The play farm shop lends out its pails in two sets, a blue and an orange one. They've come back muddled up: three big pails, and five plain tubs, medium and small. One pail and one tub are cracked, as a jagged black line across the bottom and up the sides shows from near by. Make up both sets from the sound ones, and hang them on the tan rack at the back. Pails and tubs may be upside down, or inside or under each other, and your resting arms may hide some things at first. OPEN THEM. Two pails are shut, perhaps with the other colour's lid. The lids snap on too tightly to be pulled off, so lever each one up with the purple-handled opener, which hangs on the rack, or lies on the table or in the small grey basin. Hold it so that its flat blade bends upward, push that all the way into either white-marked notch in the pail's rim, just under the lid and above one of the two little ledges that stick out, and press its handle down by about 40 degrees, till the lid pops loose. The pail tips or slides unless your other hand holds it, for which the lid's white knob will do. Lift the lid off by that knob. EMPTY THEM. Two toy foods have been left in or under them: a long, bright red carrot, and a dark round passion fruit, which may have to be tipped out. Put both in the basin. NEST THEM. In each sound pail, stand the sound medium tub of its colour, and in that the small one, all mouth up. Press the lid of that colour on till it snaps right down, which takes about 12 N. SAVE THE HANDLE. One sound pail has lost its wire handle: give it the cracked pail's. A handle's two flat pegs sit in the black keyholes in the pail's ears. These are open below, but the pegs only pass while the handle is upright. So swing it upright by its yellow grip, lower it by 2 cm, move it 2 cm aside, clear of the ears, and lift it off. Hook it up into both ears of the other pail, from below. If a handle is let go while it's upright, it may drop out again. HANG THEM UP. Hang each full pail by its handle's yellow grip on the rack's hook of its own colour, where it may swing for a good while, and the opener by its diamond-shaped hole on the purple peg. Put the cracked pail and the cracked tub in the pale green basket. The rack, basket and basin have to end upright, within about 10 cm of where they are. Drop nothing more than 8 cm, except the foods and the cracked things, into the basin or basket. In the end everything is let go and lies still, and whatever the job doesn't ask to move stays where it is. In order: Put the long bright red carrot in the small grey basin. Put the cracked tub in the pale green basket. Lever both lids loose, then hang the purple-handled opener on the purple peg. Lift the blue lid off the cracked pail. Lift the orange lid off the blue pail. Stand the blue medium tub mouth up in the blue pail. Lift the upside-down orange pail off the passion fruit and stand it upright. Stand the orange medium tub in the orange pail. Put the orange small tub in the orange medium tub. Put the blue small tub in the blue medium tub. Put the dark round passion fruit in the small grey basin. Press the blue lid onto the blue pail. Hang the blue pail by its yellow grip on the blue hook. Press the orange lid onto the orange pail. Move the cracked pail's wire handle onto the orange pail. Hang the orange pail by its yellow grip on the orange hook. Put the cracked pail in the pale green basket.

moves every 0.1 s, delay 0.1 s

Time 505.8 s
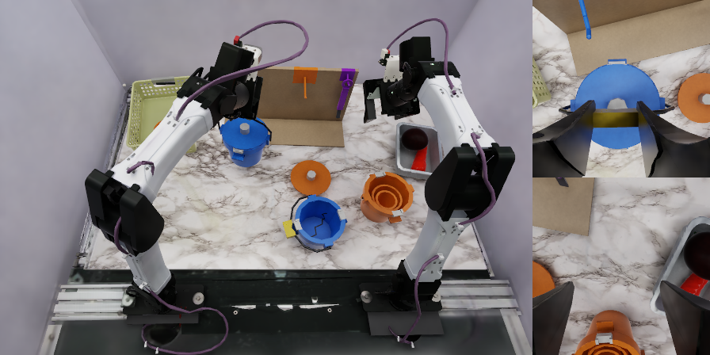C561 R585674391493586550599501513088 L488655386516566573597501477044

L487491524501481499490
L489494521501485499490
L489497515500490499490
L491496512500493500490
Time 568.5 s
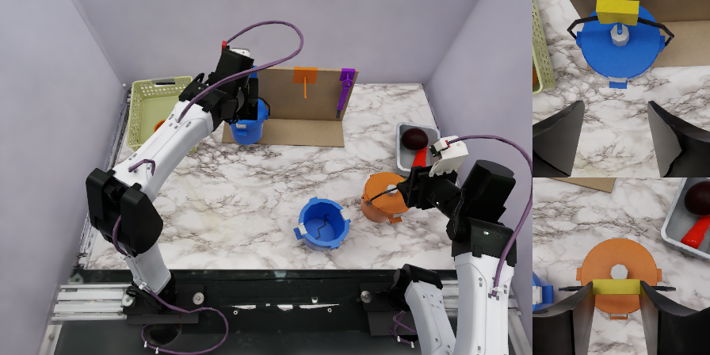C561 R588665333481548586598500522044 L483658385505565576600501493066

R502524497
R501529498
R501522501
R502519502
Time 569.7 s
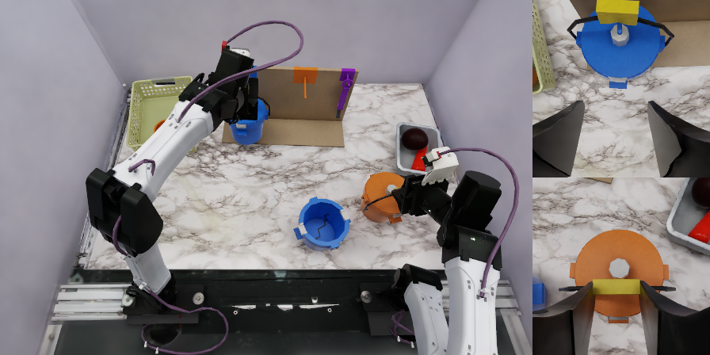C561 R588674333480548586598501522044 L483658385505565576600501493066

R501510505
R502509504499503500490
R503510502499503500490
R504510502499504500490
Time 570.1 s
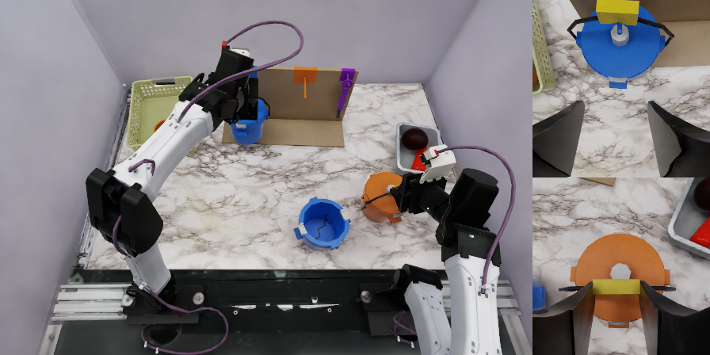C561 R587674334479548586597500523044 L483658385505565576600501493066

R504510502499503500490
R504510501499503500490
R503509501
R502505501
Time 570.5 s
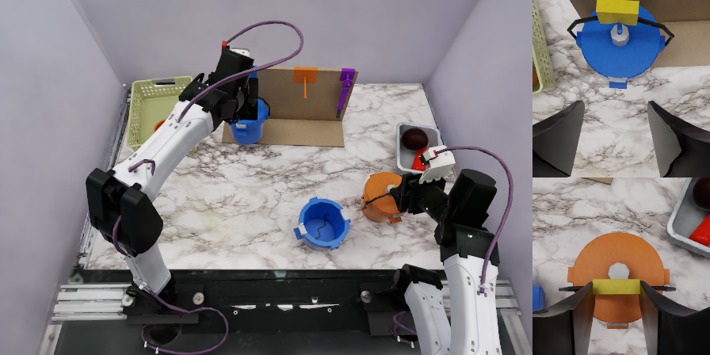C561 R588675334481548585598500522044 L483658385505565576600501493066

hold
hold
hold
hold
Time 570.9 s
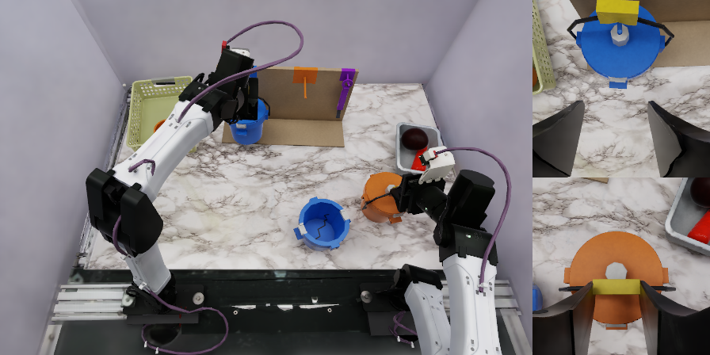C561 R588676335482548586598500520044 L483658385505565576600501493066

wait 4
R498501501
R498501503
R497501504
R499500507
R500499508
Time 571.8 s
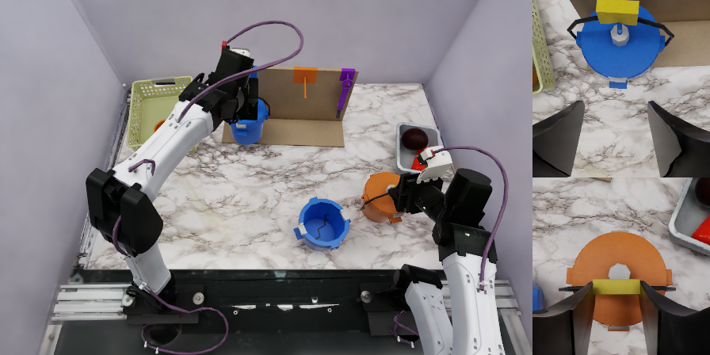C561 R587677335481549585598501522044 L483658385505565576600501493066

R500498509
R501497510
R500495510503502500490
R500494509503501500490
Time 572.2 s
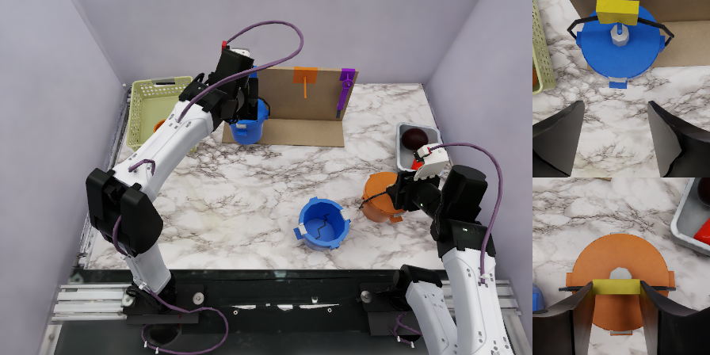C561 R587678337481550584598501521044 L483658385505565576600501493066

R500494506503501500490
R501494505
R501494503
R501494503
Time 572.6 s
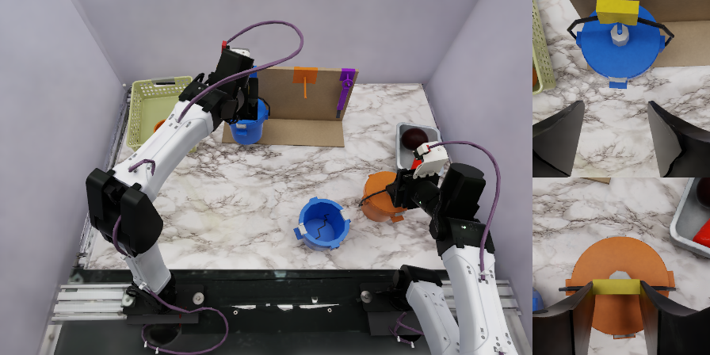C561 R587678338482550585598501520044 L483658385505565576600501493066

R501494503
R501494503
R500494503
R500495502
R500496501
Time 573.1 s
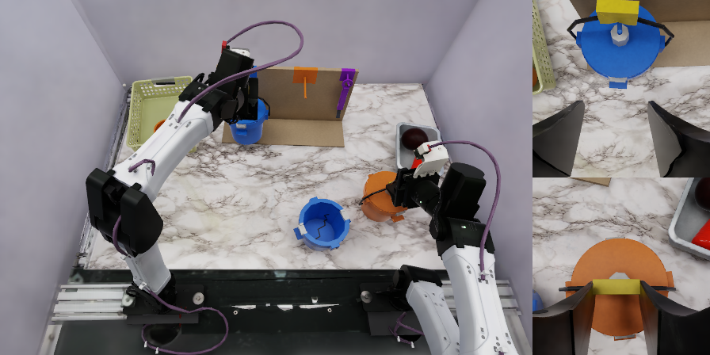C561 R587677339482549585598501520044 L483658385505565576600501493066

R500497501
R500498501
R500498501
R500498500
R500498500
R500498500
hold
R500498501
R500498501500498500490
R500497502500497500490
R500496502501495500490
R499496502501493500490
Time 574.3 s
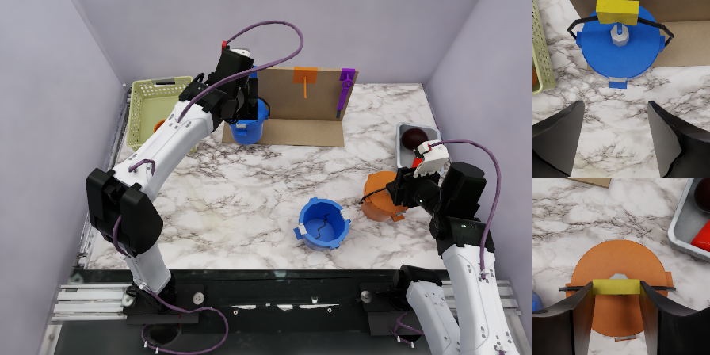C561 R587677339481549585598501521044 L483658385505565576600501493066

R499496502501492500490
R499496502501492500490
R498496502501491500490
R497497501501492500490
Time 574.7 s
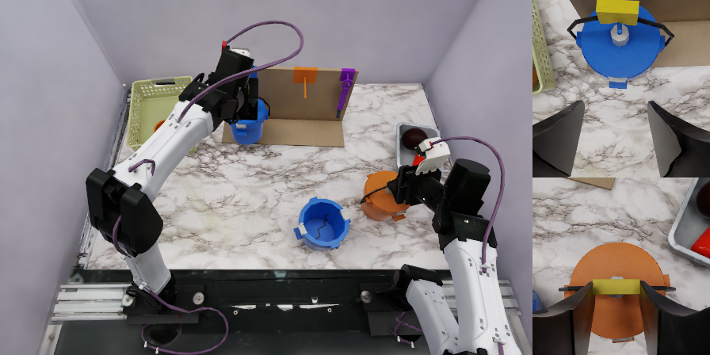C561 R587676341477549584597501526044 L483658385505565576600501493066

R497499500500493500490
R497498499501495500490
R498499498500496500490
R499499498
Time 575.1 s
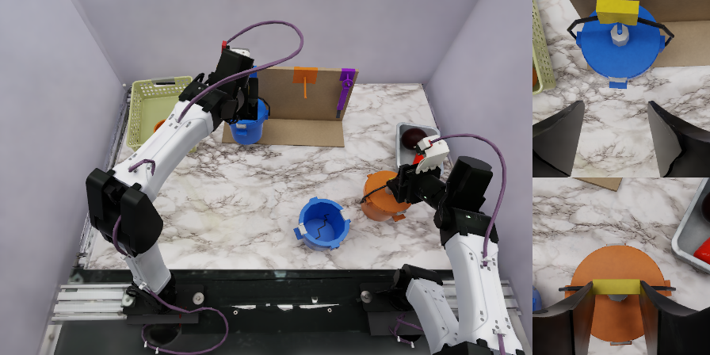C561 R587676341474549583595501530044 L483658385505565576600501493066

R500500497
R500501497
R499503497
R499503497
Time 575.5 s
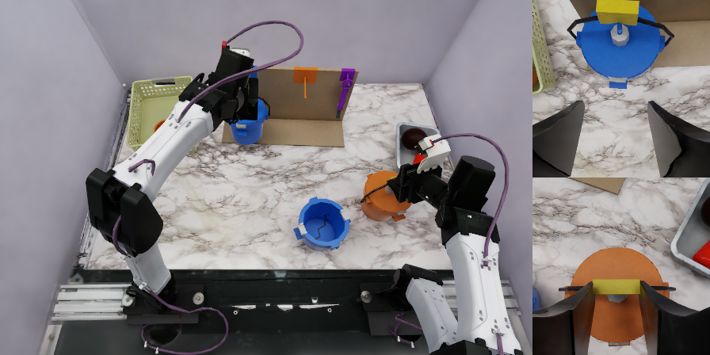C561 R587675341472547583595501531044 L483658385505565576600501493066

R499503497
R500503498
R500502499
R500502499
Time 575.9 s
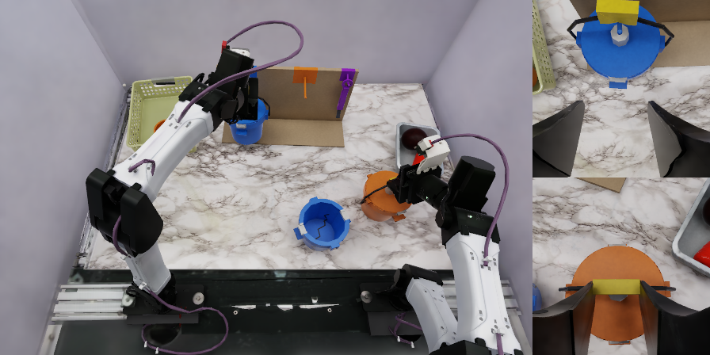C561 R587675341472548583595501532044 L483658385505565576600501493066

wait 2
R500502499499499501490
R501503499499497501490
R501502499
hold
R498498500
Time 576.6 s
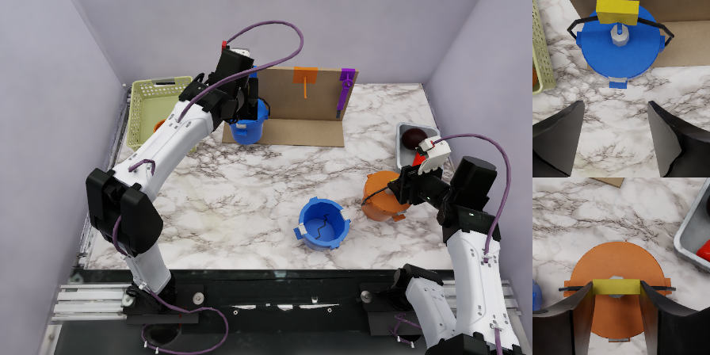C561 R588677340471550581595503532044 L483658385505565576600501493066

R497497500
R498498500
R498498500
R498498500
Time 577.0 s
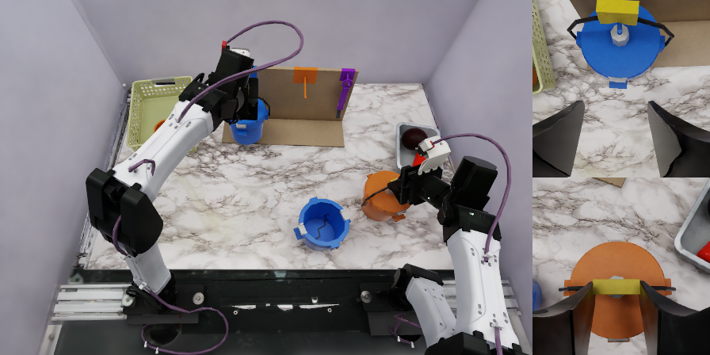C561 R587677340470550581594502534044 L483658385505565576600501493066

R499498500
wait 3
R499499501
R499498502
R499496502
R499493502
R500492502
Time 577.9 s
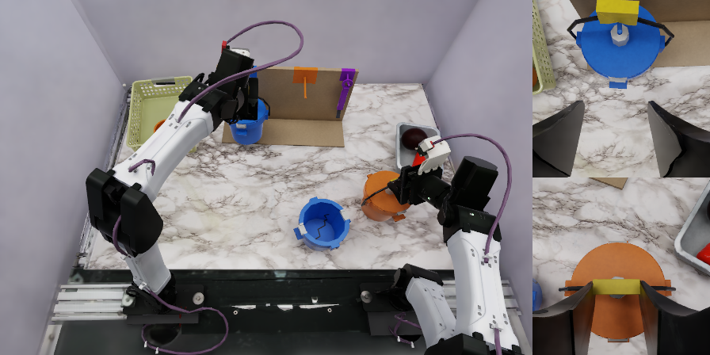C561 R587675340469548582594502535044 L483658385505565576600501493066

R501492501
R501495501
R501495501
R501496501
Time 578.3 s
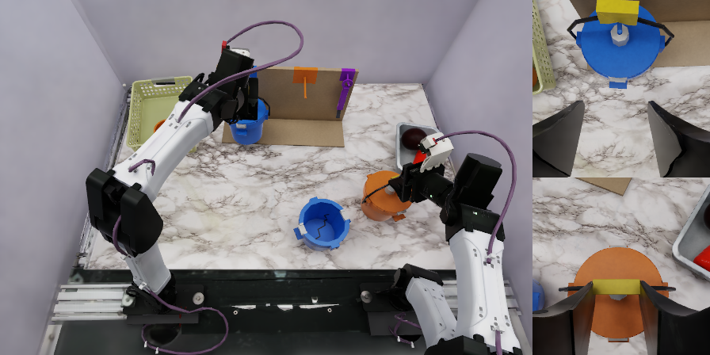C561 R587673341468548582594501535044 L483658385505565576600501493066

R502497501
R502499501
hold
hold
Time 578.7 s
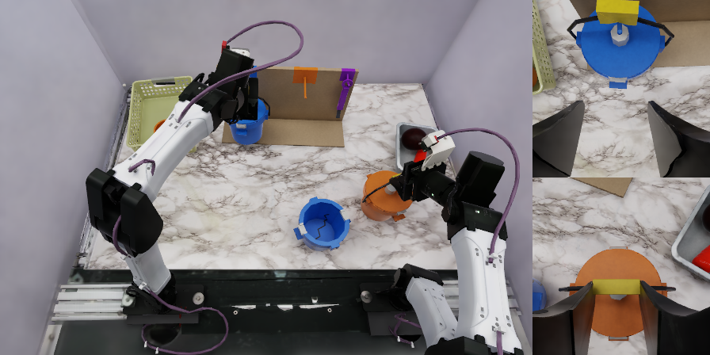C561 R587671341468548582594502535044 L483658385505565576600501493066

R501502501
R501502500
R502502500
R502501500
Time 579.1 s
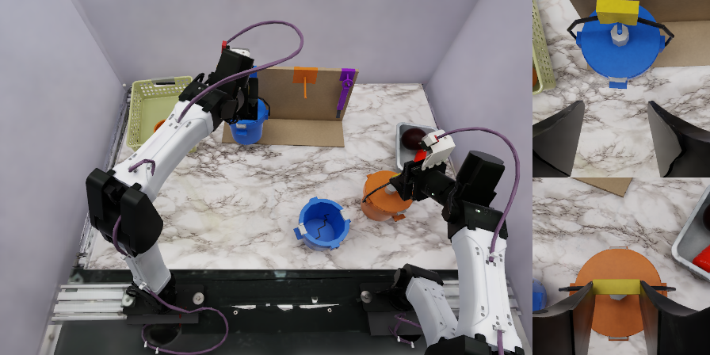C561 R587672341468548582594502535044 L483658385505565576600501493066

R502501500
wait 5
R501499500
R501498500
R500495500
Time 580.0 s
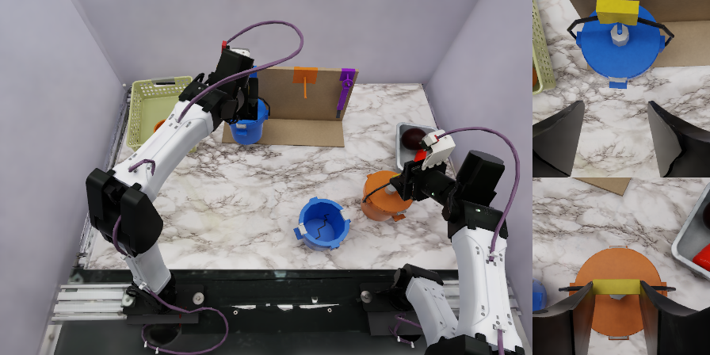C561 R587672341469549582594502534044 L483658385505565576600501493066

R500494500
R499489500501499500490
R499485500
R497475501
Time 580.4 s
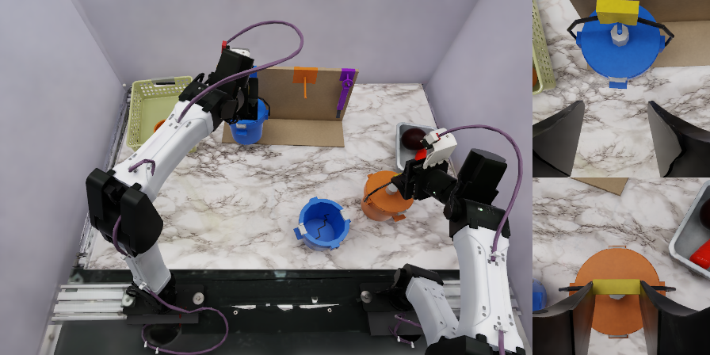C561 R588670340470550581594503533044 L483658385505565576600501493066

R496466502503499500490
R486461513505501499490
R477461522506503499490
R473468525506504499490
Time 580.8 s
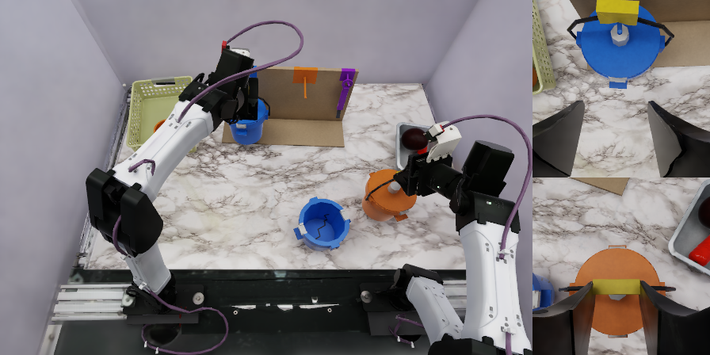C561 R584664341470553580594503534044 L483658385505565576600501493066

R474474530506508500490
R478474535508512500490
R481471538510513500490
R477468541512513501490
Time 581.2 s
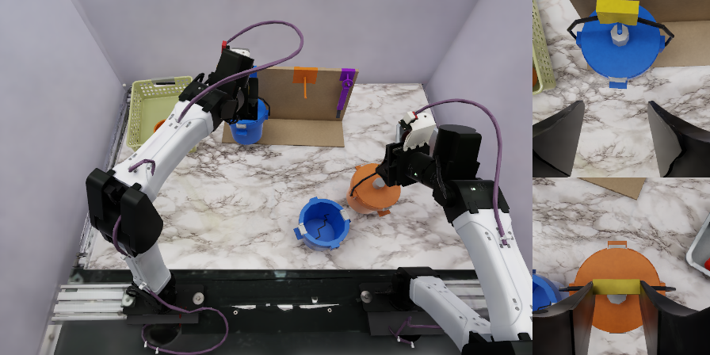C561 R573664346473559576595503532044 L483658385505565576600501493066

R476466544514514501490
R477465542515513502490
R474465543515512503490
R474465544515513504490
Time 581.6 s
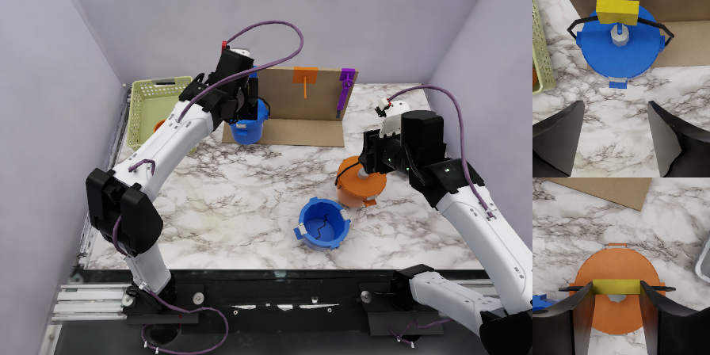C561 R565664353480560577597500525044 L483658385505565576600501493066

R475464542515512503490
R471466542515512504490
R470467542514512504490
R473467540514512505490
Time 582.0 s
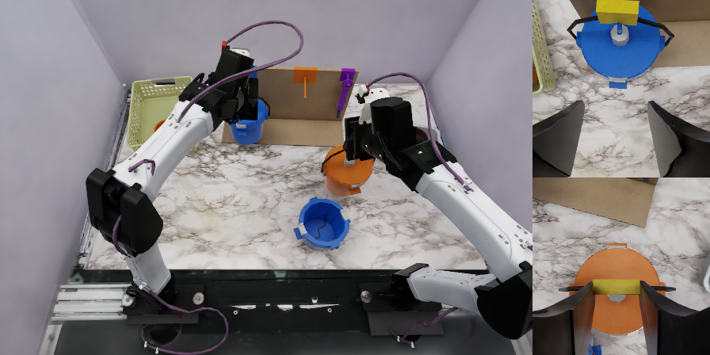C561 R556662362487560579598497518044 L483658385505565576600501493066

R470467541514512505490
R470468541514512505490
R472468538513512505490
R470470538513512505490
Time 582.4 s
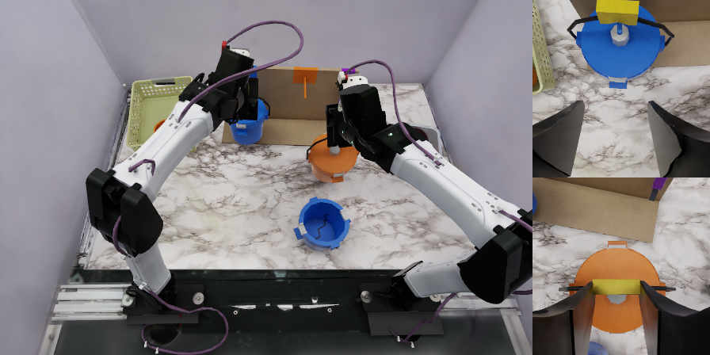C561 R546661371493558581599496511044 L483658385505565576600501493066

R470472537512512505490
R474473534511511504490
R474475534510511504490
R478477530509511503490
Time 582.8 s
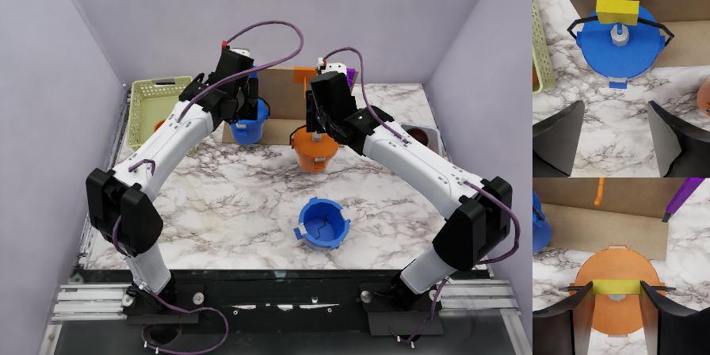C561 R537660380497556583600497505044 L483658385505565576600501493066

R481478528509511503490
R488481526508509502490
R497484523508507502490
R503484519507506502490
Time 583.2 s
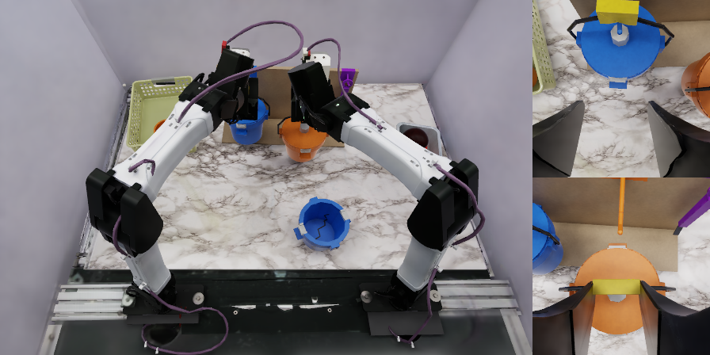C561 R529660388502555584600497499044 L483658385505565576600501493066

R506483518508505502490
R506480518508504503490
R507479520509504503490
R507479521509504503490
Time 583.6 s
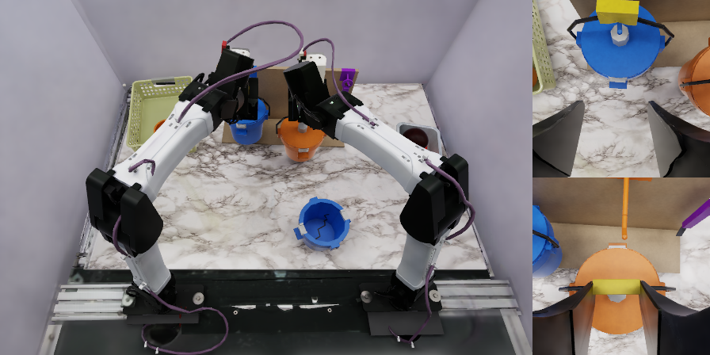C561 R529662390503556583600496499044 L483658385505565576600501493066

R505478519509504503490
R503478519509503503490
R502478519509502503490
R503477518509502503490
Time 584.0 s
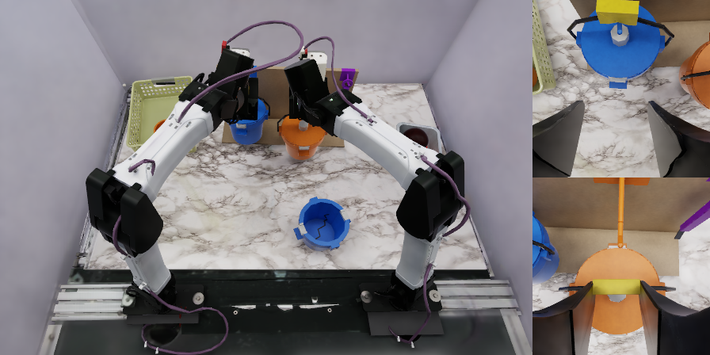C561 R529663392504556583600496497044 L483658385505565576600501493066

R504477516509502503490
R504477514509502503490
R502476512509502503490
R502476512509501503490
